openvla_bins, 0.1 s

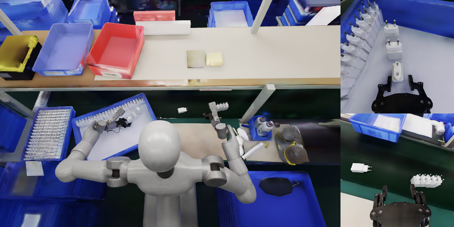R 281 -10 1312, -11 -47 88, 95 -31 -4, 57. L -334 66 1424, 53 -11 84, 70 62 -35, 41. Camera 1313, -2 -46 -89

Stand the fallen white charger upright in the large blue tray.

123 128 132 129 139 98 201 119 132 112 128 127 123 152
